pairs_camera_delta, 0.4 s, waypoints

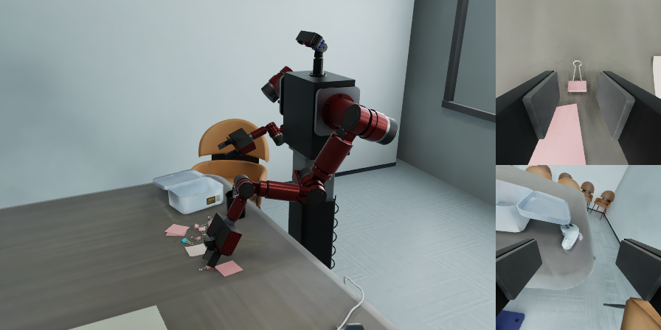R -121 -71 2383, -87 47 -16, -43 -55 71, 78. L -131 326 1609, -46 88 11, -39 -31 87, 36. Camera 890, 0 -94 -34

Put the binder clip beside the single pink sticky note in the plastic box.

L: position x=-6 y=+13 z=+0 rotation rx=+0.0 ry=+0.0 rz=-0.1 grip=-7
